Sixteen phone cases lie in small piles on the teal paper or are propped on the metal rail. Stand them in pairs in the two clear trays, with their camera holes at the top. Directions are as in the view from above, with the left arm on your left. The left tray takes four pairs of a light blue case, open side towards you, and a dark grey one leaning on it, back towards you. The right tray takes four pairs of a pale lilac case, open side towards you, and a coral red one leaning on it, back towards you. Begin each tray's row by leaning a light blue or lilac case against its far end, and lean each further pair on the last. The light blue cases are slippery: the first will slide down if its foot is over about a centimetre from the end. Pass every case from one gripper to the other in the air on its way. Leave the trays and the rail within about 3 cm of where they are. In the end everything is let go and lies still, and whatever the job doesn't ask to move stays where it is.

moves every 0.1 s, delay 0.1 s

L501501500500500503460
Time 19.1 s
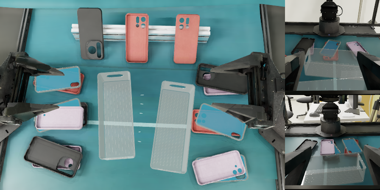C575 R534627282400498506506500600069 L450627285600502500500500400069

L501502499500500505460
L502501499500500511474
L502498498500501515493
L499498497500501518500
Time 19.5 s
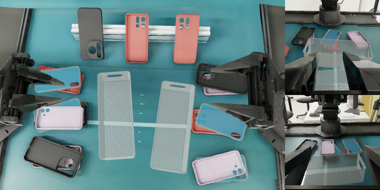C575 R534627282400498506506500600069 L450631285599514500500501400030

L497498497500501519500
L494503496501500519500
L492507495502501519500
L492513493502501519500
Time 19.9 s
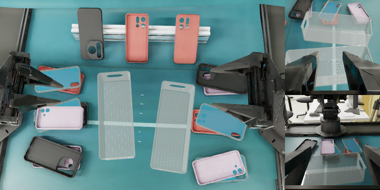C575 R534627282400498506506500600069 L449634284592538500499500400030

L492516493501500520500
L492518492501501520500
L491519492501501520500
L491519493501500519500
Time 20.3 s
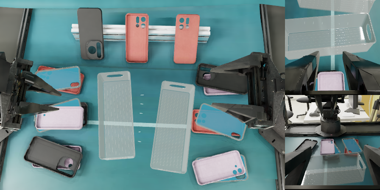C575 R534627282400498506506500600069 L445643282578562500498502400030

L492518492501500519500
L492519492501500519500
L492519492500500519500
L492520492500500520500
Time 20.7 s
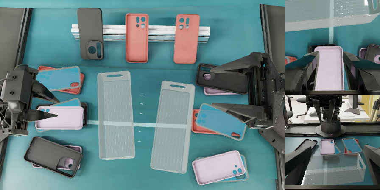C575 R534627282400498506506500600069 L441653280559581502498504400030

L492520492500500520500
L493520491500501520500
L493519491500501519500
L493518492500500519500
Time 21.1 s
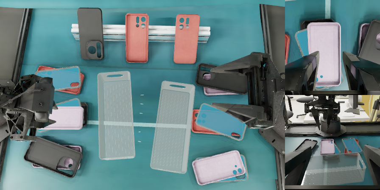C575 R534627282400498506506500600069 L437662278535594502498503400030

L494516492500501517500
L496511493500501512500
L497507494500501509500
L499505494500500507500
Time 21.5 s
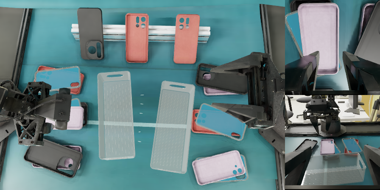C575 R534627282400498506506500600069 L434670276515599503497504400030

L500503494500500506500
L500503495500500505500
L500502495500500505500
L500502496500500505500
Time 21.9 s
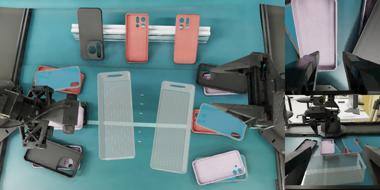C575 R534627282400498506506500600069 L433673275505600504496504400030

L500502496500500505500
L501500496499500503500
L503497497
L503495498
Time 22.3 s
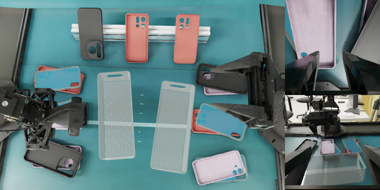C575 R534627282400498506506500600069 L432675274497600504497504400030

L504494498
L503494498
L504495499
L504494498
L503494499
L503494498
L503495498
L504494498
L504494499
L503494499
L503494498
L504494498
L503494499
L503494499
L504494498
L504494498
L503494498
L503495499
L503495499
L503494499
L503494499
L503494499
L503494498
L504497498
L506500498
L505502498
L506503498
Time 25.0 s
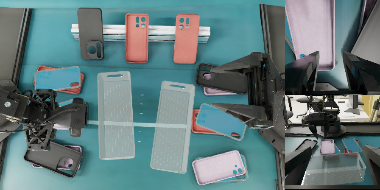C575 R534627282400498506506500600069 L432676274497600504496503400030

L504504499
L504505499
L503506499
L503505500
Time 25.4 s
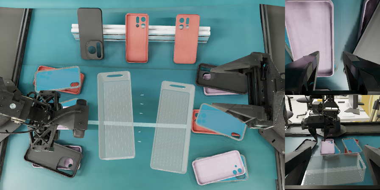C575 R534627282400498506506500600069 L434679273498600503496503400030

L502506500500500498500
L502506500
L502504500
L502504500
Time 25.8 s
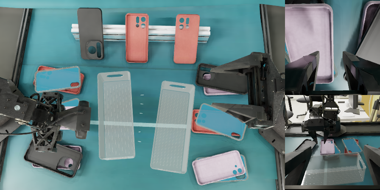C575 R534627282400498506506500600069 L435681273499600503496503400030

L502505500
L501506501
L502504501
L501504500
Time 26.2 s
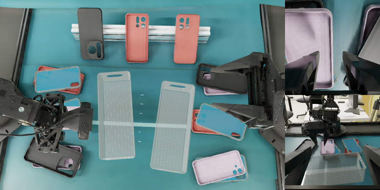C575 R534627282400498506506500600069 L436684273499600503496503400030

L500505501
L500505501
L500506501
L500506501
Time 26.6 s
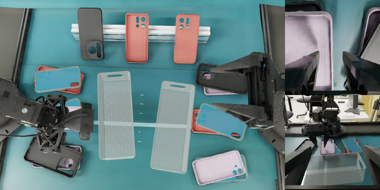C575 R534627282400498506506500600069 L436686273499600503496503400030

L499503501
L500502502
L499503501
L499503501
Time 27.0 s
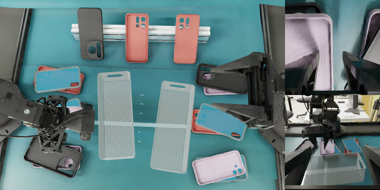C575 R534627282400498506506500600069 L436688273499600503496503400030

L499502501
L499502501
L500502501
L500502501
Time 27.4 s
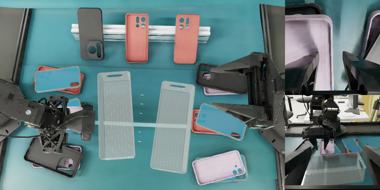C575 R534627282400498506506500600069 L436690273499600503496503400030

L500500500
L500500500
L500499500
L499498500
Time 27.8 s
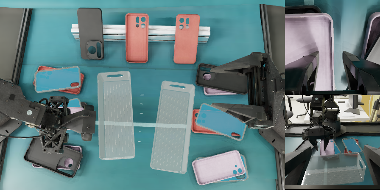C575 R534627282400498506506500600069 L437690273500600503496503400030

L499497500
L499496500
L500495500
L501494499
L501494499
L502495499
L502495499
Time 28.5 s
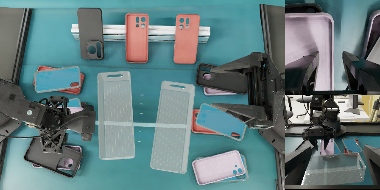C575 R534627282400498506506500600069 L436690273498600504496503400030

L503495499
R499501500500500497465 L503494499500500498470
R498502500500500494465 L503493499500500498470
R497502499499500489479 L503494498499500499484
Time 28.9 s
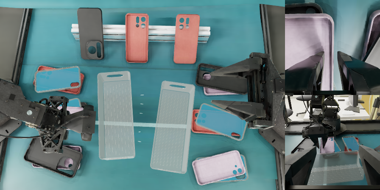C575 R534628282400501506506500600047 L436690273498600504496504400009

R497500498499500485500 L502494498
R498500497498500482500 L504494498
R500501496497500481500 L504494499
R497500493495500482500 L504494499
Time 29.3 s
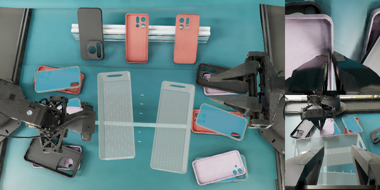C575 R534630282402521506506501600035 L435690273498600504496503400003

R494498491492500483500 L504494499
R488497490488500485500 L504490499
R484494489485501488500 L504487499
R481493488483502489500 L505474499
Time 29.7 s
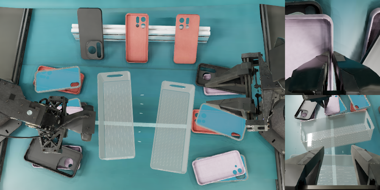C575 R533631279409542503508511599035 L435690273497600504496504400003

R480493488483503489500 L507462498500501496498
R480494487482502488500 L512458496503505496498
R481493487482502489500 L515458494505509497498
R481492488482503489500 L520466490508515497498
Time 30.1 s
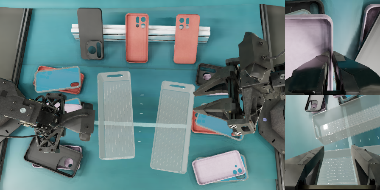C575 R526629274417556495515530594035 L437681273497600506493506400003

R481491489482503489500 L523472488510518497498
R481492489482503489500 L525478486511521497498
R481491489482503490500 L526480487511521497498
R482490489482503490500 L526480487511520497498
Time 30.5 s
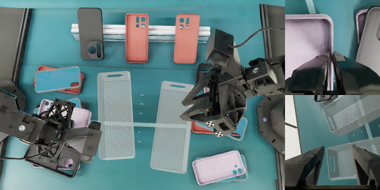C575 R519628270427566485525547585035 L443674269500598518471517406002

R482490489482503490500 L526479487511520497498
R481490489483503490500 L526479487511520497498
R481489489483502490500 L526478487511520497498
R481488488482502490500 L526479487511520497498
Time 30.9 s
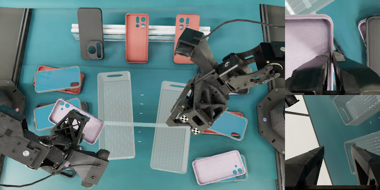C575 R511626267437572472536559572035 L451670266507595530448529420002

R482488489482503490500 L526478487511520497498
R483488488483502490500 L526477487511520497498
R484487489484502491500 L526477487511520497498
R488487492488501494500 L525477486511520497498
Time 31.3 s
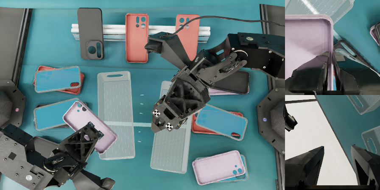C575 R504625264447574459549566556035 L459666262515590541429539441002

R492487494491501497500 L525476487511519496498
R496487496495500500500 L525475486510520496498
R498487498498500502500 L525475486510520496498
R501488499499500503500 L526475486510519496498
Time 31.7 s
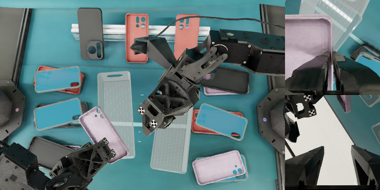C575 R500625262452573452555568549035 L467662259527584547417545467002

R501488499499500503500 L525474486510519496498
R501487500499500503500 L524474487510519496498
R501488500 L522475488508517496498
R501487500500500503500 L517477490506512495498
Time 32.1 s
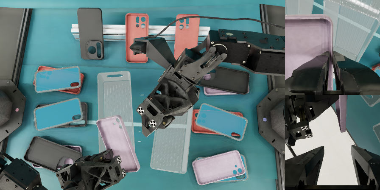C575 R500624262451573452555568548035 L474659255538577550412547495002

R501488500500500503500 L515479492504510495498
R502488500500500503500 L513480492504509496498
R502487500500499503500 L511480492503508496498
R502488499500499503500 L509481493502507496498
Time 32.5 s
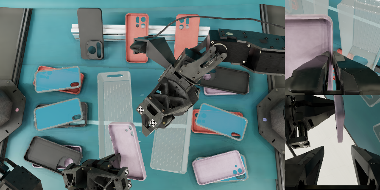C575 R500624262451573452555568548035 L479656254545574550412547510002

R501488500500500503500 L509481494501506496498
R501487500500500503500 L508481494501506496498
R501487500500500503500 L509481494502506496498
R501487500500500504500 L507482495501505495498
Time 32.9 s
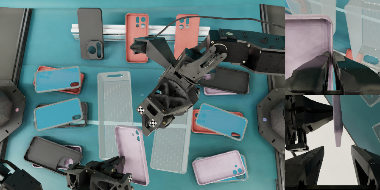C575 R500625262452573452555568548035 L482655253549572550413546519002

R501488500500500503500 L504483496500503496498
R501488499500499503500 L502484496499501496498
R502488500500500503500 L501484497498500496498
R502488499500499503500 L502484497498500496498
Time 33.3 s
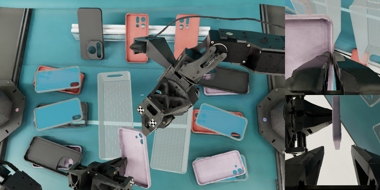C575 R500625262452573452555568548035 L483655252551571549414546523002

R501488500500500503500 L501485498498500496498
R502488499500499503500 L501485498498500496498
R502488500500500503500 L501485498498500496498
R501487500500500503500 L501485498498500496498
R501487500500500503500 L501485498498500496498
R502488500500500503500 L501485498498500496498
R501488500500500503500 L500485499498500496498
R502488500500499503500 L500485498498500496498
R502488499500499503500 L500485499498499496498
R501488499500499503500 L500485499498499496498
R501487500500500504500 L501485498498500496498
R501487500500500504500 L500485499498500496498
R501487500500500504500 L500485499498499496498
R502487500500499503500 L500485499499499496498
R503488499 L500485499498499496498
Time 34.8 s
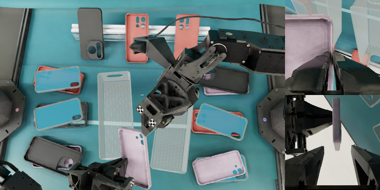C575 R500625262451573452555568548035 L483655252551571549414546523002

R502487500500499503500 L500484498498500496498
R501488499500499503500 L500486498498500496498
R501488500500500503500 L500484498498500496498
R501487499500500504500 L500484498498499496498
R501487499500500504500 L500484498498499496498
R502488500500500503500 L500485498498500496498
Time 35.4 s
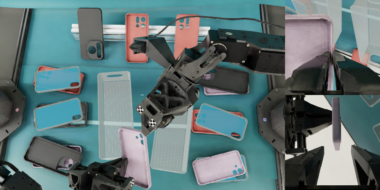C575 R500625262451573452555568548035 L483655252551571549414546523002

R503488499500499503500 L501485498498500496498
R503488499500499503500 L501485498498499496498
R502490496502499504500 L500485498498500496498
R501494494503499505500 L500485498498500496498
R499498490503499505500 L500484498498500496498
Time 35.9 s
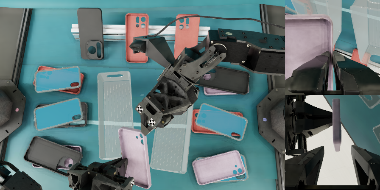C575 R499625263450573453555568548035 L483655252551571549414546523002

R500500488503499505500 L500484498498500496498
R500500489502499504500 L500485498498500496498
R500499491501499503500 L500484499498499496498
R500499492 L500485499498499496498
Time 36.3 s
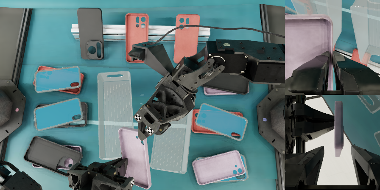C575 R497627260448573455553569550035 L483655252551571549414546523002

R500499492 L500485498498500496498
R500499493 L500484498498500496498
R500499494 L500485499498499496498
R500499493 L500485499498499496498
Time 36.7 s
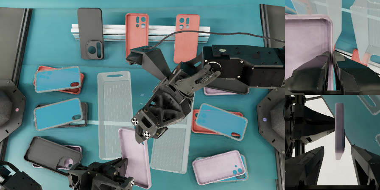C575 R496629259448573456553569550035 L483655252551571549414546523002

R501496493 L500485498498500496498
R503495494 L500484498498500496498
R504494496500498502465 L500484499498499496498
R504493496500498502465 L500485499498499496498
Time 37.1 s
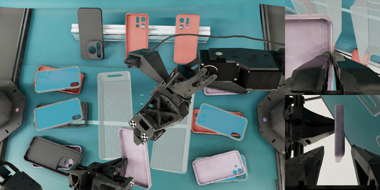C575 R495630258448573456553568550028 L483655252551571549414546523002

R504493497500498502480 L500485498498500496498
R503492497500499502490 L500485499498499496498
R503493496500498502490 L500485500498499496498
R503492497501498502490 L500485499498500496498
R504492496 L501485499498499496498
R504493497 L500485500498499496498
R503493496 L501485500498499496498
R503492496 L500485499498500496498
R503492496 L500485499498499496498
R503492496 L500484499498499496498
R504493496 L500485500498499496498
R504492496 L501485500498499496498
R503493496 L500485499498500496498
R503492497 L501484499498500496498
R503493496 L500485499498499496498
R503492497 L500485499498499496498
R503492497 L500484499498499496498
R503492496 L500484499498499496498
R503492496 L501485500498499496498
R503492496 L501484499498500496498
R503492497 L500485499498499496498
R503493497 L500485500498499496498
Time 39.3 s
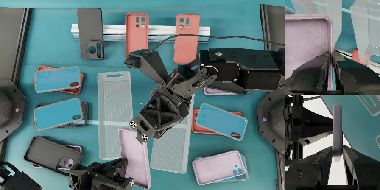C575 R496630258448573456553568551011 L483655252551570549414546523002

R502493498 L500485498498499496498
R502493497 L500486498498499497498
R502494497 L500486498498499497498
R502494497 L499485499497499496498
R501495497 L500486499498499496498
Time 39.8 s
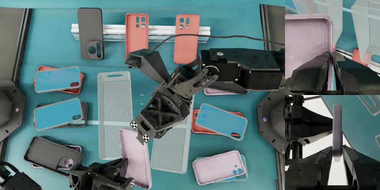C575 R496630258448573456552568551011 L483654252552570549415547523002

R501495497 L499487499498499497498
R501495498 L499486500498499497498
R501495498 L499486499497499497527
R501494498 L499486499497499497527
R501495499 L500486499498500497519
R499494501 L500484500498500496500
R499494502 L500484500498499496500
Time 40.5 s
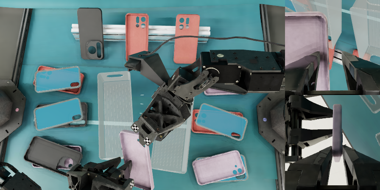C575 R497630257449573455552568552011 L483655251551571549414546523028

R499494502 L500484501498499496500
R499495502 L500484501498499496500
R499495502 L500484500498500496500
R499495502 L500484501499499496500
R499495502 L497481498498499496500
R499495501 L495477495498499496500
R499494501 L489469492498498496500
R499497502 L484461487497498495500
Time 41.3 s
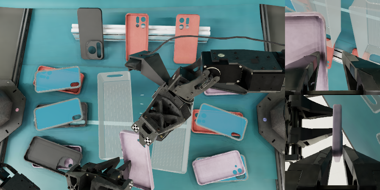C575 R497630257449573455551568552011 L482654251551571550414546523028

R503499506502500502490 L482460492495495491500
R506500510504500503490 L483462501493491488500
R514504518510498504490 L485470515492486485500
R519509527515498505490 L486479523493483485500
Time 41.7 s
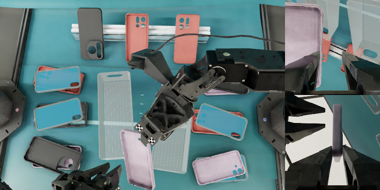C575 R498628257447573457548568555011 L477648248551569551416552515028

R524511533518497507490 L489482528493482484500
R525512534519496507490 L491483529493482484500
R526512535519496507490 L492485533493481484500
R527513535519497506490 L493485533493481484500
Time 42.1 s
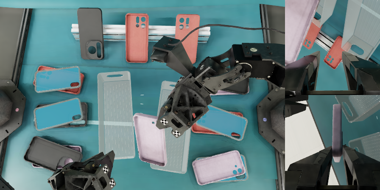C575 R507631266442575469537559572011 L474648255550565557423564494028

R526513535519497507490 L494487532493481484500
R526514534519496507490 L494487532493481484500
R526515534519496506490 L495488531493481484500
R527515534519497506490 L496487531493481483500
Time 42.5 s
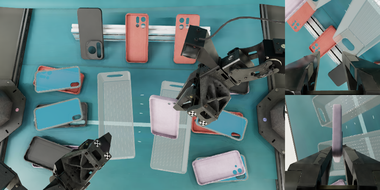C575 R518635276435574483526543587011 L472648263546562563438574474028

R526515533518497506490 L496489531493481484500
R524515532517498505490 L496490532493481484500
R518514525513499503490 L497490531493481484500
R513512519508500502490 L498490531493481484500
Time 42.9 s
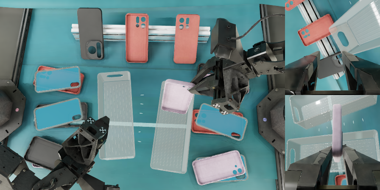C575 R527639287428570496517524596011 L472650272540560569458579456028

R507511510504500500490 L499491531494481483500
R503511506 L500492530494481483500
R501510503499502497490 L500492531494481484500
R500509502499501497490 L501493531494481484500
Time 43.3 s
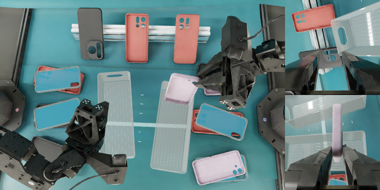C575 R530640290426568499515518597011 L473651281534559573482580443028

R500510503499501497490 L502495530494481484500
R500509502498501497490 L503497530494481485500
R500509502498501497490 L504499529494481485500
R499509503499501498490 L504500529494481485500
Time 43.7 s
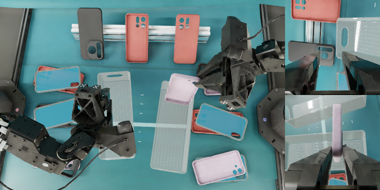C575 R530640289427568499515518597011 L475653290527560575508576436028

R499508503 L506499528494481485500
R500509503499502497490 L507499528494481485500
R500510503499502497490 L509497528494481484500
R500509503498502497490 L510498528494481484500
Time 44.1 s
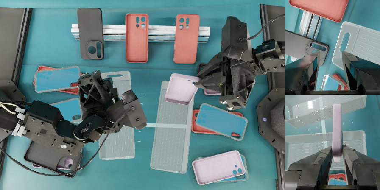C575 R530640290426568499515517597011 L477657299518562576533569436028

R499509502498502498490 L512498527495481484500
R499509503498502498490 L512498527495481484500
R499509502498501497490 L513498527495481484500
R500509502499501497490 L513498527494481484500
